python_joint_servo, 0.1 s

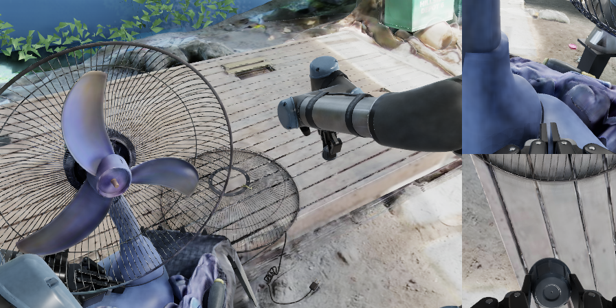R joints -99 -122 -90 -61 78 -81, 609 -632 152, -7 -19 -98, 95 -30 -1, 41. L joints -80 -116 -102 -99 44 132, 476 98 208, -38 -80 -47, -93 32 21, 7. Camera -86 167 1065, 62 -39 -67, -53 -84 0
right.servo_j([-1.723, -2.123, -1.567, -1.070, 1.369, -1.416])
right.gripper.move(0.041)
left.servo_j([-1.399, -2.020, -1.781, -1.733, 0.762, 2.305])
left.gripper.move(0.007)

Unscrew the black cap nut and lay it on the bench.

right.servo_j([-1.774, -2.288, -1.553, -0.930, 1.533, -1.512])
right.gripper.move(0.002)
left.gripper.move(0.006)
